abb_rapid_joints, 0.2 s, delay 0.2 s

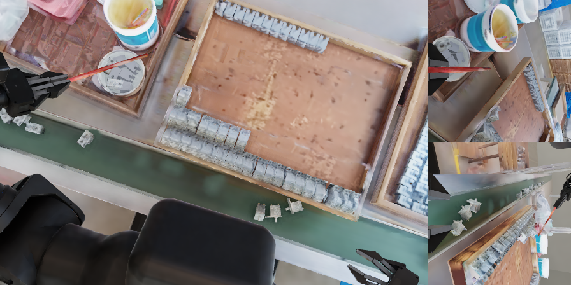R joints 49 -37 -22 -90 -31 -38 84, 133 -336 107, 24 92 -31, 97 -25 0, 31. L joints 32 130 -60 -115 78 -69 -10, 283 402 214, 61 -56 -56, -65 -76 4, 7. Camera 123 0 1109, 16 5 -99, 32 -95 0
T_ROB_R: MoveAbsJ [49.2,-36.7,-22.3,-90.4,-31.1,-37.5,84.3], vmax, fine, tool0;
T_ROB_R: g_MoveTo 31.2;
T_ROB_L: MoveAbsJ [32.0,129.5,-60.5,-114.7,77.5,-69.0,-9.9], vmax, fine, tool0;
T_ROB_L: g_MoveTo 7.0;

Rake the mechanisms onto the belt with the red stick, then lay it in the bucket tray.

T_ROB_R: g_MoveTo 31.8;
T_ROB_L: MoveAbsJ [32.2,134.7,-57.3,-111.6,99.7,-54.5,-19.6], vmax, fine, tool0;
T_ROB_L: g_MoveTo 0.0;
